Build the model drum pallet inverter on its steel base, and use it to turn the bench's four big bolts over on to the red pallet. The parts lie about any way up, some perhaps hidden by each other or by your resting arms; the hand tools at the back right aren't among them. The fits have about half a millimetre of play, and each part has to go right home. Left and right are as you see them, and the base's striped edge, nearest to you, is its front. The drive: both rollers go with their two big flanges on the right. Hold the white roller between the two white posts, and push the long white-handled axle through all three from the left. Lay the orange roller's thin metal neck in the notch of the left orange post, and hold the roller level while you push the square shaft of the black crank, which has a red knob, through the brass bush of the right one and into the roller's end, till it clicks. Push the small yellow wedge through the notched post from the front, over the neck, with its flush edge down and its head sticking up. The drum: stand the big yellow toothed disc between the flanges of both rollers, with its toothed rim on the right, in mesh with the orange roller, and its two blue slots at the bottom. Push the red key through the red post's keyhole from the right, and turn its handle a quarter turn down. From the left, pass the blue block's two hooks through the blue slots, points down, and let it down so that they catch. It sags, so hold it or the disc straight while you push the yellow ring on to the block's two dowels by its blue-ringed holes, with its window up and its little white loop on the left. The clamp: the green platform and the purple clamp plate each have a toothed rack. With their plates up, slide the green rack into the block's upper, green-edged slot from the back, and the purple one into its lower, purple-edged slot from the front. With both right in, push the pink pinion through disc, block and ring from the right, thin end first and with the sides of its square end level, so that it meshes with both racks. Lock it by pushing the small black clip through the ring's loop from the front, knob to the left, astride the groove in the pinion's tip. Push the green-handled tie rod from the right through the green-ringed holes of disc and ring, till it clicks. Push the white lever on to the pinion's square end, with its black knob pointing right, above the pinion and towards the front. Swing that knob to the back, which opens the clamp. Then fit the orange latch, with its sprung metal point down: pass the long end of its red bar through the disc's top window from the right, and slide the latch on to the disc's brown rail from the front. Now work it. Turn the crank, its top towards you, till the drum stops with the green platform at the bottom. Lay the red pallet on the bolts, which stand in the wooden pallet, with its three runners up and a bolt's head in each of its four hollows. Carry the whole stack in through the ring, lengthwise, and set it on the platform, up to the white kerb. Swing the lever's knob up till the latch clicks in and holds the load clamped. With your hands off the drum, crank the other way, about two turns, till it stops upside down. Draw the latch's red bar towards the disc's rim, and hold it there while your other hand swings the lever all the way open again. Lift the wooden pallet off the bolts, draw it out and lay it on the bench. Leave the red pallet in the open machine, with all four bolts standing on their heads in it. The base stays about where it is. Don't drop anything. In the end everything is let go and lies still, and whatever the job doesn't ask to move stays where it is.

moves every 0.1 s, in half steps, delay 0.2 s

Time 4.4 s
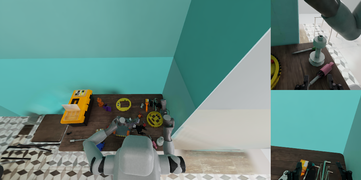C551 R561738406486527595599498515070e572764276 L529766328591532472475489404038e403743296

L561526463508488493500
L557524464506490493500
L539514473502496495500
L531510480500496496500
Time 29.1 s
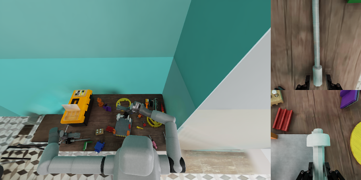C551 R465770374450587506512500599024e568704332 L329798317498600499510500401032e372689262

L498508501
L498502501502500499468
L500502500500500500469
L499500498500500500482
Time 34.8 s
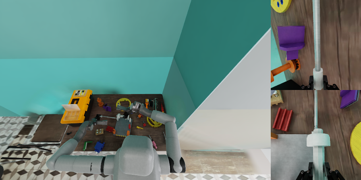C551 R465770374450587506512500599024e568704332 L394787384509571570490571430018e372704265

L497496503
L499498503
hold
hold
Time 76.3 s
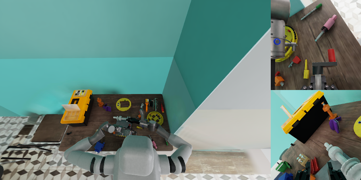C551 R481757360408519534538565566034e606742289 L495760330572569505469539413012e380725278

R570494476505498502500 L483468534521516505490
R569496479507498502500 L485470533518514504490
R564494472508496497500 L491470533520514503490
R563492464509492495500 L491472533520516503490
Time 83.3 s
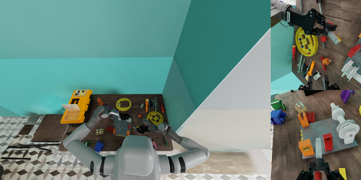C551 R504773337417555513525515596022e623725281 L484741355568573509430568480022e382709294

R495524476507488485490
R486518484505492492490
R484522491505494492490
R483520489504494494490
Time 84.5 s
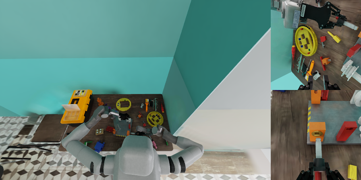C551 R500786331429570510513499599022e618730286 L484741355568573509429568480022e381706294

hold
hold
L476510517502496506500
L453520534507492512500
L442522540508490516500
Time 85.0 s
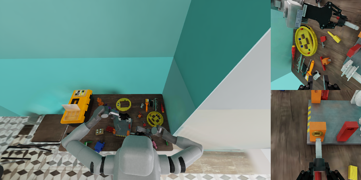C551 R500786331429570511513498599022e618730287 L483741356567574509429567480022e381706294

L442522540508492516514
L441522541508490516514
L442522540508490516508
L444520540508490516500
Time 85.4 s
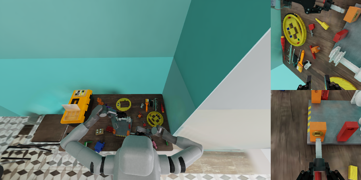C551 R500786331429570510513498599022e618730287 L471746365557580518422560479034e380705293

L442522540508490516500
L444522540508492516500
L444522538508492516500
L442522540508490516500
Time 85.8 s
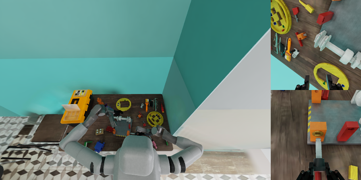C551 R500786331429570510513498599022e618730287 L460750373545585527417551478035e379705292

L444522538508490516500
L444522538508490516500
L442524538508490516500
L444526538507492514500
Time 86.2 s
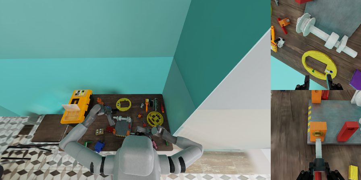C551 R500786331429570510513498599022e618730287 L448754381533588536413542476035e379705291

L445526535507492514500
L443528536507490514500
L449526534506490515500
L447526536506490515500
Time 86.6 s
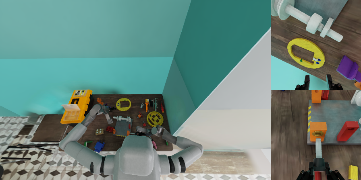C551 R500786331429570510513498599022e618730287 L436758389520588543410534473035e379705292

L448526538508492516500
L447528536507492514500
L449528536507492514500
L445528537508490516500
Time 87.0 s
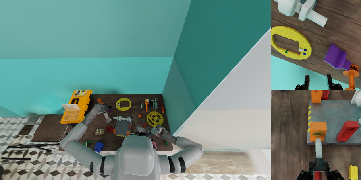C551 R500786331429570510513498599022e618730287 L424763397507587549408525469035e380706293

L449528534506490515500
L449528534506490515500
L446528539508492516500
L447528536507492514500
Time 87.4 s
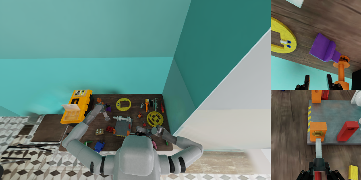C551 R500786331429570510513498599022e618730287 L412767405493583555408516464035e382708295

L447528535507490514500
L447528536507490514500
L454528532505492513500
L471520519503496509500
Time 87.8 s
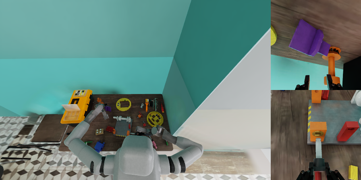C551 R500786331429570510513498599022e618730287 L401771413481578560409509459035e384710298

L476516515503496508500
L476516517503496508500
L476516517503496508500
L481514513502496506500
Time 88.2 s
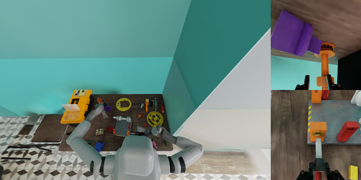C551 R500786331429570510513498599022e618730287 L394774417474575561410504457035e386711300

L484512510501496504500
L488512509501498504500
L490510508501498504500
L491510505501498504500
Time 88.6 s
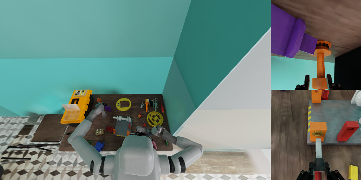C551 R500786331429570510513498599022e618730287 L391775420470573562411501455035e387712302

L492510507
L491510505501498502500
L494508502
L500506500
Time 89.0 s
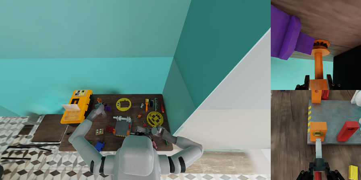C551 R500786331429570510513498599022e618730287 L389776421468571562411500454035e388712303

L502506499
L502504499
L502504499
hold
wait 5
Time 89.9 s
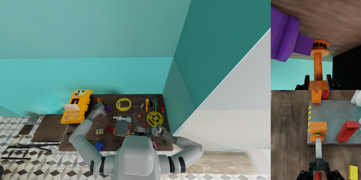C551 R500786331429570510513498599022e618730287 L389777421467571562412500453035e389713304

L491516516
L483528530
L483528528498498501500
L484522521
L490516519
L491512516
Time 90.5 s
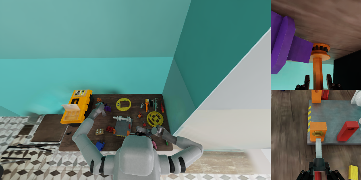C551 R500786331429570510513498599022e618730287 L386782426467571562412500453035e393714307

L493508515
L495504510
L495504508
L495506510
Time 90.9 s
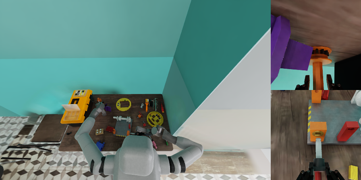C551 R500786331429570510513498599022e618730287 L384785429466571561412499453035e396715310

L495506510
L497504510
L498500507502498499465
L500498504502498499465
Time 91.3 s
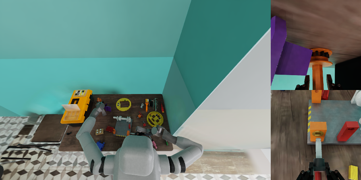C551 R500786331429570510513498599022e618730287 L383787431466571561412499453035e397716312

L501498502500500500478
L501498502500500500480
L501498502500500500480
L501498502500500500480
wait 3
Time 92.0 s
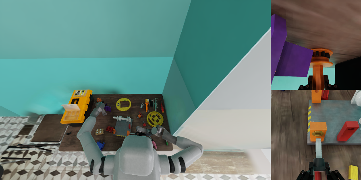C551 R500786331429570510513498599022e618730287 L383787431466571561412500452022e397715312

hold
L505456496499500498490
L509416490497498497490
L516388486498494490490
L525388476497492486490
L537400463491492482490
L545406456490490478490
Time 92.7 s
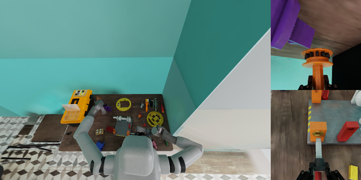C551 R500786331429570510513498599022e618730287 L387771426468577556415502448022e393710309

L551416447489488476490
L553426442487486475490
L548444446487488477490
L542456453491488480490
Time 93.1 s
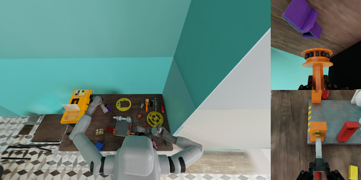C551 R500786331429570510513498599022e618730287 L396758415476586545420508441022e390705307

L530470461492490484490
L530474461490490484490
L533476452487488483490
L524478461491490488490
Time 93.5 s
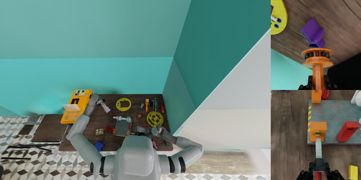C551 R500786331429570510513498599022e618730287 L407751404489594533428515433022e387699305

L523484459491490486490
L535490449489488481490
L526488461491490486490
L528494460491490486490e494470483
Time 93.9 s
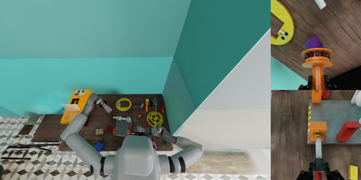C551 R500786331429570510513498599022e618730287 L415749394499597524435518426022e385689302

L537500450487488481490
L530500459490492484490
L530504459491492486490
L539508449489488481490e490490478
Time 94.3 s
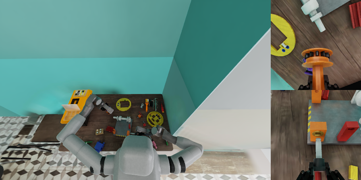C551 R500786331429570510513498599022e618730287 L422749385509598516443518420022e383685298

L534508458490490484490
L530512459490490484490
L540518451486488480490
L533520456487490483490e491496482
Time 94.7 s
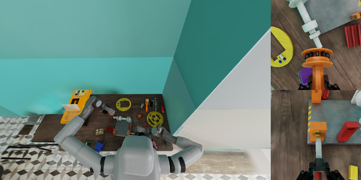C551 R500786331429570510513498599022e618730287 L430751376520598510451518415022e382684295

L534522458490492484490e491494482
L536524453489490483490
L535522455487490483490
L534528453487490483490
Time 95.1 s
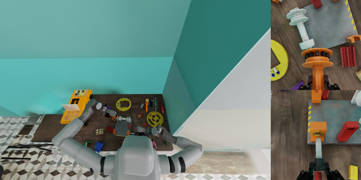C551 R500786331429570510513498599022e618730287 L438756367532595503460516410022e380685292

L539532449487490481490
L535532451487490481490
L536530453487490481490
L539532449487488481490
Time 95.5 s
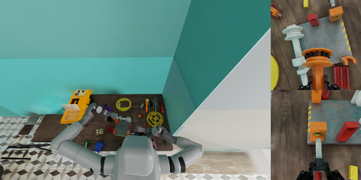C551 R500786331429570510513498599022e618730287 L446761358544590497468513406022e377688288

L535532451487490483490
L536528448485490482490
L538522452487490481490
L533520456488492485490
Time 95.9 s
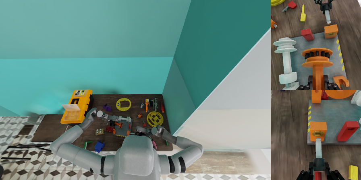C551 R500786331429570510513498599022e618730287 L454767349556583493477508403022e376691284

L519512472492494490490
L514506476493494492490
L517502477495494491490
L517502477495496491490
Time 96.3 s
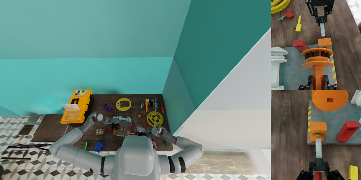C551 R500786331429570510513498599022e618730287 L459769342563577491482504402022e375693281

L514502480495496493490
L512502485495496493490
L512502485496498495490
L510502486496498495490
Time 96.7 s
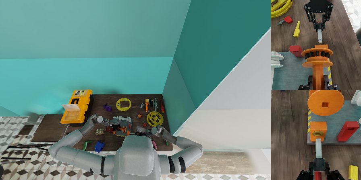C551 R500786331429570510513498599022e618730287 L462770338567574491485501401022e374694279

L510500486496496495490
L509500488496496495490
L505500492
L502500495
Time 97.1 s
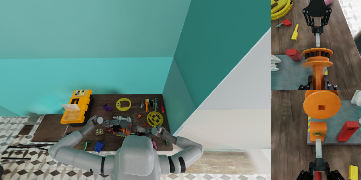C551 R500786331429570510513498599022e618730287 L464770336569571490487499401022e374694278

hold
hold
hold
hold
